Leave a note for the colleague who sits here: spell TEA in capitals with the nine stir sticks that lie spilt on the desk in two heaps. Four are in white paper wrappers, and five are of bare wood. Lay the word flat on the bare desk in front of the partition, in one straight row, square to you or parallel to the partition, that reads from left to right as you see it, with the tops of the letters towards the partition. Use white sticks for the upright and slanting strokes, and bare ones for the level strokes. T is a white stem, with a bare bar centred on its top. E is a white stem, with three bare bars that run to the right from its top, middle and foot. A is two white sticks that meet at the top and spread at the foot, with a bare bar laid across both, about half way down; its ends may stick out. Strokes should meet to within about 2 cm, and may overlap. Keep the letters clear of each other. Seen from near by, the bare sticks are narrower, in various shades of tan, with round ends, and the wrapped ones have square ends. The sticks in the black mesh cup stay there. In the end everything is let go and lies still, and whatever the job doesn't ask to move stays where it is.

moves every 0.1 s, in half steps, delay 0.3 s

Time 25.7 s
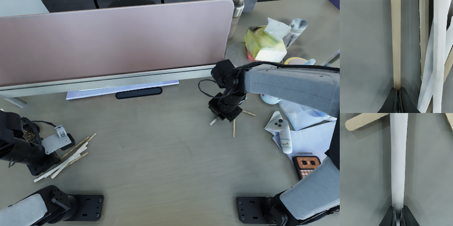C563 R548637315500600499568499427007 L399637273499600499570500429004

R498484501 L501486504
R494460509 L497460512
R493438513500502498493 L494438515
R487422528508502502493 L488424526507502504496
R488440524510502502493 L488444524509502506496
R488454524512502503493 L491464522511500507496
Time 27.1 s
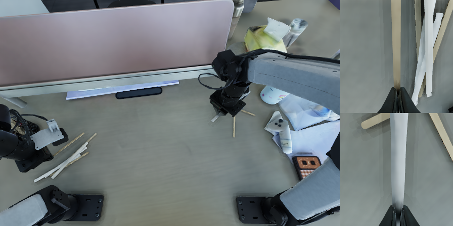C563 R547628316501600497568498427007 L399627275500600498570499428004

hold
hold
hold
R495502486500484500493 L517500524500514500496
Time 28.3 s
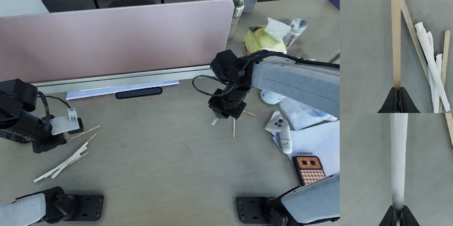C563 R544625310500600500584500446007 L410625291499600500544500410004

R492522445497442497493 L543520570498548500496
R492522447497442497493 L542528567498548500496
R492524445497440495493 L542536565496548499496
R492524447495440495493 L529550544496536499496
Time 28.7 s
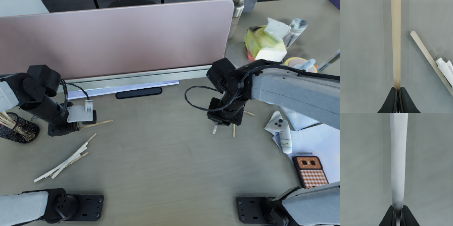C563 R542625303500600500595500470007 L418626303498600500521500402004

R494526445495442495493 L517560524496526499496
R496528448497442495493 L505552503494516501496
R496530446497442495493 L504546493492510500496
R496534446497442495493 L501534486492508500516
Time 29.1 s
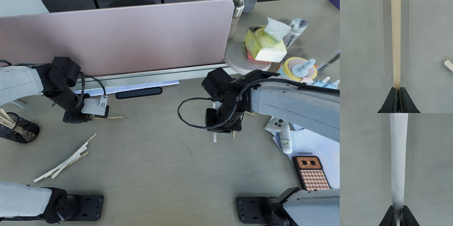C563 R539626297500600500600500497007 L423631313499600502503502400004

R496540446497442495493 L500526482492506500516
R502550455495454495493 L497504487492506500511
R506558466495466495493 L495484497492504500500
R510554476495478495493 L492466498494502501500
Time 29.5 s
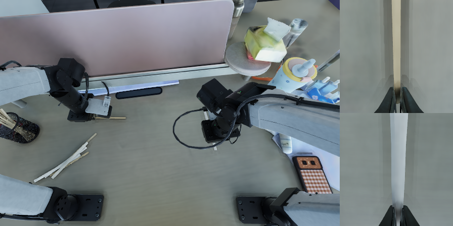C563 R537629290499600501597500523007 L424633314499600503500503400019

R514550475492486492493 L493454503
R516540475492490492514 L488460481500492500500
R516534477490492491513 L481462467504484499500
R512512484490492491510 L473470457504474499500
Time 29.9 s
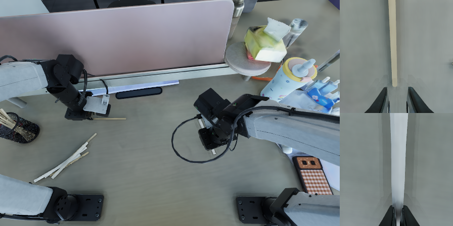C563 R536633289498600503594501534007 L424629313498600498500498400019

R508490494492492492500 L471486440500470500500
R511466505493490494500 L472502428494466499500
R512448519499486498500 L473506424492466498500
R532456530500476500500 L472508426494464499500
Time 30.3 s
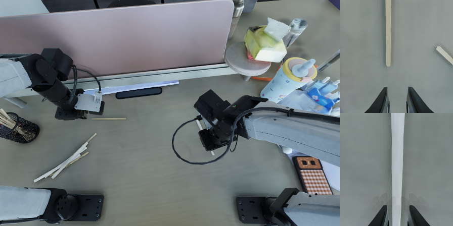C563 R537632288500600501594500535019 L421621309498600503508503400019

R550464542502470500500 L474510426494464499500
R563480548500462500500 L474512426494464499500
R565488548500456500500 L474514426494464499500
R565494548500454500500 L474514426494466499500
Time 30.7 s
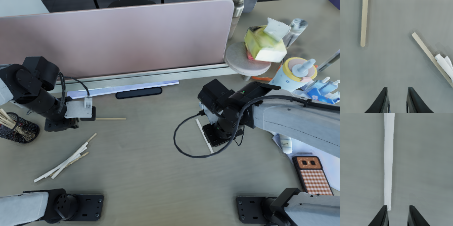C563 R541624292501600500592499540019 L416620299498600502525503403019

R565498546499452498500 L474514426494466499500
R568504545497450497500 L476516427494466499500
R568510545495450497500 L478518427494466499500
R569518541493450496500 L479518425492466498500
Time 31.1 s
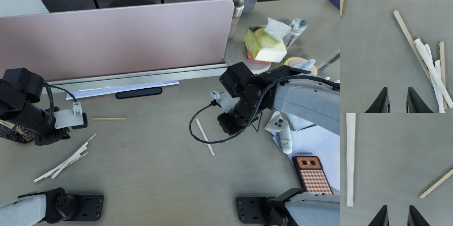C563 R552620300500600502585499553019 L412620289498600502542503409019

R569520541492450498500 L479518425493468496500
R569520541492450498500 L478520427493468496500
R568522543492450498500 L480522428495470497500
R566524542492450498500 L483524430495470497500
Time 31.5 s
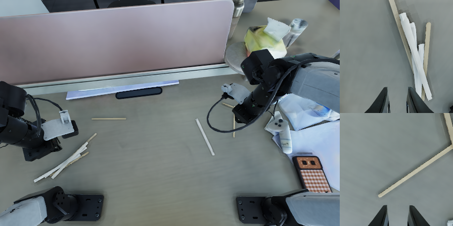C563 R563619309500600503574497567019 L407619279498600502558503419019

R563526539492452498500 L485526433493474496500
R544526525490462500500 L493524449493484496500
R533536516490466500500 L497532458493490494500
R528544513492472500500 L500538463493492494500
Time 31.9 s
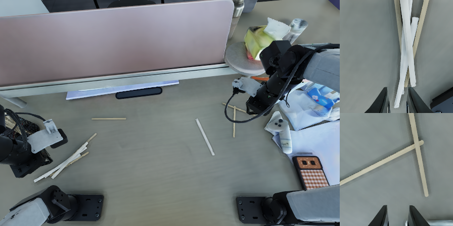C563 R575619317501600504560496580019 L403620270497600502573504432019

R528548513492476500500 L503540462493494494500
R524544512492480500500 L502534472495496497500
R513542505494486501500 L503534480
R507542504494490501500 L503536486495502497500
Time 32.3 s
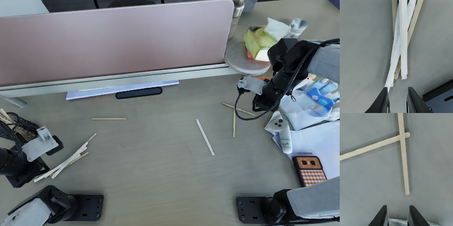C563 R580622320501600502550497587019 L402623265498600500578502437019

R505544497493492503500 L506536485495502495500
R504550491489494502500 L508536483493502494500
R503552486489496502500 L508538483493502494500
R503556480487496503500 L508538483493502494500
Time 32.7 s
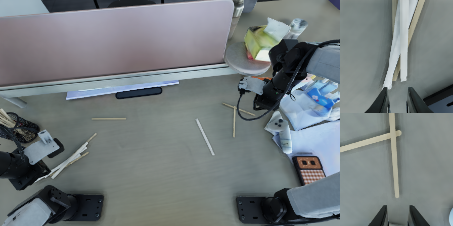C563 R581624322501600504546496589019 L401626264497600501579503438019

R502556476485496503500 L510534484493502494500
R502552474485496503500 L510528484493502494500
R502546476485496503500 L510524484493502494500
R502544476485496503500 L510522484493502494500
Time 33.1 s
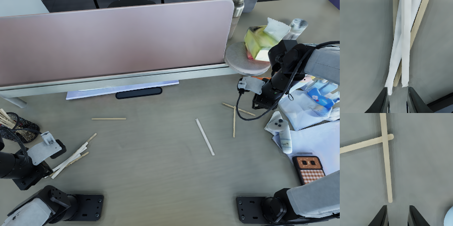C563 R581625324501600506545494589019 L401629264497600502578503438019

R502542476485498503500 L508522485493502494500
R502542476485498501500 L508520485493502494500
R503534480489498502500 L507514487495500495500
R500520490494498501500 L504508493
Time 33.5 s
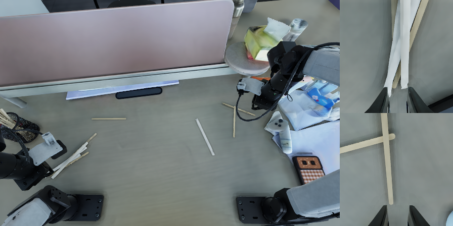C563 R581627323501600504545496589019 L401630264497600501578502438019

R501508496 L503504497
hold
hold
hold
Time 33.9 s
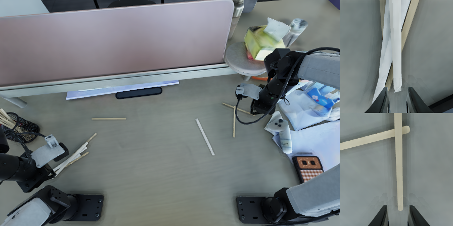C563 R582631321501600499544500590019 L402631262499600499578500438019

L500514500
L498526500500498500500
L500530498
L503526497
L502518499
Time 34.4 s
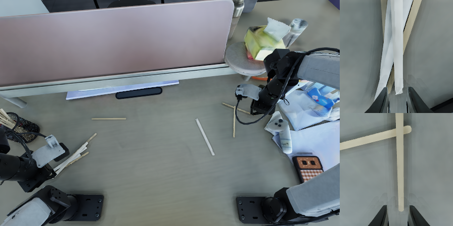C563 R582631320501600499544500590019 L401633262499600499578500438019

L503516497
L503516495
L505516495
L505516495499498498486
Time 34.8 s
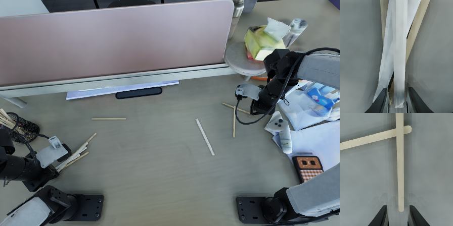C563 R582631320501600499544500590019 L401636263499600499578501438019

L503514495498498500486
L511514490
L513514489495500495500
L513516489495500495500
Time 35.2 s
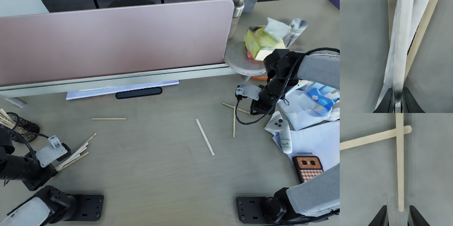C563 R582631320501600499544500590019 L400636264497600501579503438007

L513516489495500495500
L508492494495498495500
L504468499495498495500
L501448502497500495492
L491430514502500500492
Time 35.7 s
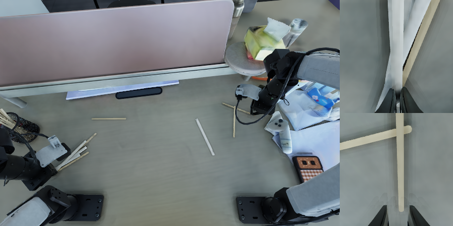C563 R582631320501600499544500590019 L400636264497600501579503438007

L485444521507498506493
L485464519508498508493
L491480514507500506493
L491482512505500505493
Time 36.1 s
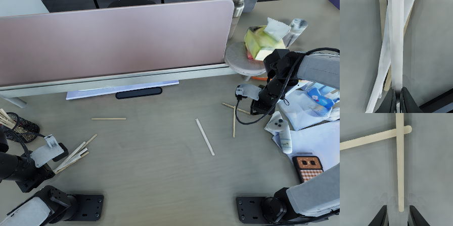C563 R582631320501600499544500590019 L402629262502600496579496438007

L491482512505500505493
L491482512505498505493
L493484511505500503493
L497490505
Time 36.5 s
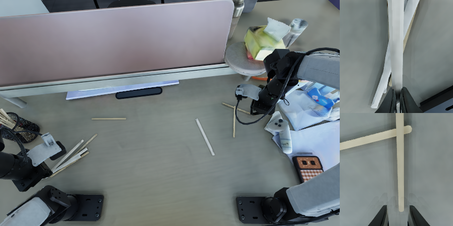C563 R582631320501600499544500590019 L401628263501600497579497438007

L500496502
hold
hold
hold
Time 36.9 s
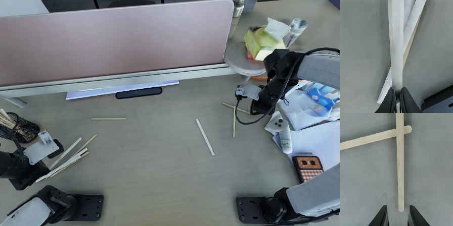C563 R582631320501600499544500590019 L400627264499600499579500438007

L527500506500498500493
L555500511500496500493
L573500511500490500493
L579506506498482500493
L580512500496476499493
L581516496492472498493
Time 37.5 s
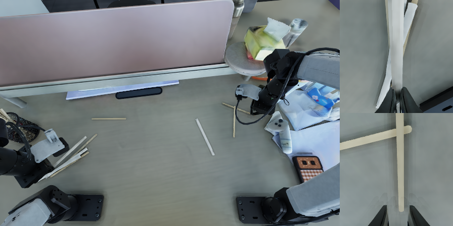C563 R582631320501600499544500590019 L407625267498600501575502434007

L578518492492470498493
L576518491492470500493
L574518493490470500493
L572516498491470502493
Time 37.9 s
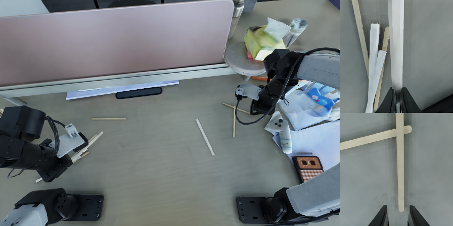C563 R582631320501600499544500590019 L422624270499600503575503434007

L574510507496470501493
L576504516500472502493
L576502518502472500493
L576504516501474502493
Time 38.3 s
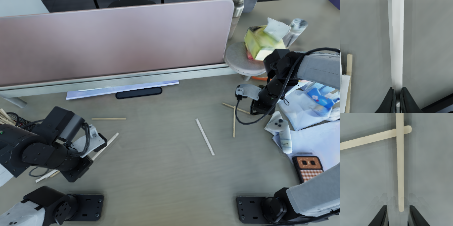C563 R582631320501600499544500590019 L435626269499600498579500438007

L574504515500476502493
L576504516500478502493
L576506518501480502493
L576506516501482502493
